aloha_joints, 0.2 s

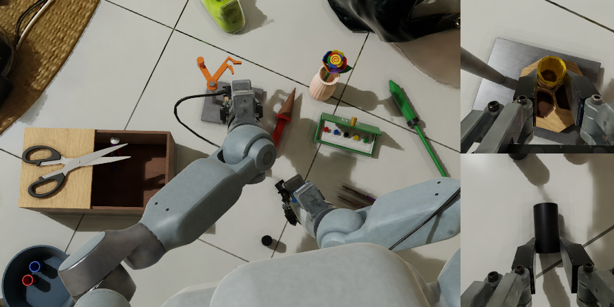R joints -27 50 -85 98 80 2 47, 235 -103 17, 38 18 -91, 44 -90 0, 23. L joints 43 -80 34 -72 -64 19 -52, 474 -27 55, 58 -4 -82, -8 -100 -1, 24. Camera 115 53 1435, 16 -3 -99, -17 -99 0
[0.749, -1.392, 0.595, -1.260, -1.123, 0.338, -0.909, 0.23, -0.473, 0.871, -1.485, 1.718, 1.392, 0.028, 0.813, 0.23]

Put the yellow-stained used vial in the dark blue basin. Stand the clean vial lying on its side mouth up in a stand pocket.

[0.755, -1.359, 0.571, -1.384, -1.157, 0.397, -0.982, 0.00, -0.473, 0.871, -1.485, 1.718, 1.392, 0.028, 0.813, 0.00]
